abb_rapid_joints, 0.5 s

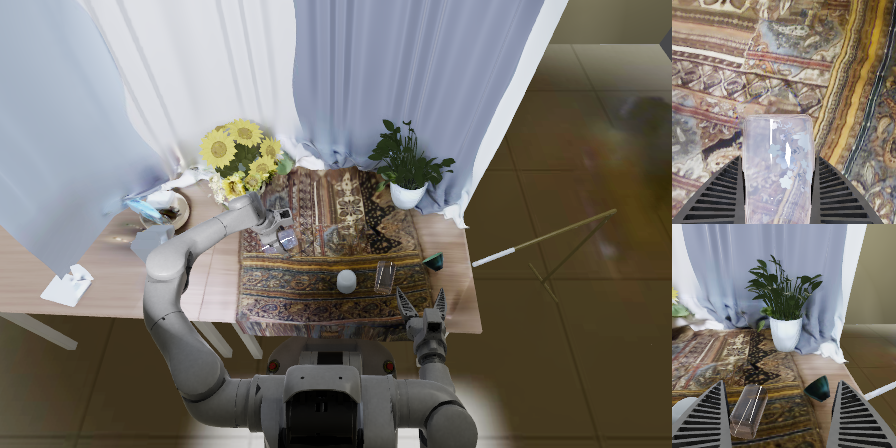R joints -142 8 9 -167 3 -25 9, 358 -273 232, 93 -3 -36, -3 -100 1, 119. L joints -14 41 102 -80 -37 46 -42, 626 181 63, 19 -17 -97, -94 -31 -13, 76. Camera -129 -27 1365, 54 0 -84, 0 -100 0
T_ROB_R: MoveAbsJ [-142.3,7.9,8.8,-167.4,2.7,-25.4,8.7], vmax, fine, tool0;
T_ROB_R: g_MoveTo 118.7;
T_ROB_L: MoveAbsJ [-14.4,41.3,101.9,-80.1,-37.2,45.9,-42.0], vmax, fine, tool0;
T_ROB_L: g_MoveTo 76.4;

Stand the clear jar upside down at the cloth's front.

T_ROB_L: MoveAbsJ [-6.1,64.2,94.1,-102.3,-47.9,37.9,-22.1], vmax, fine, tool0;
T_ROB_L: g_MoveTo 36.1;
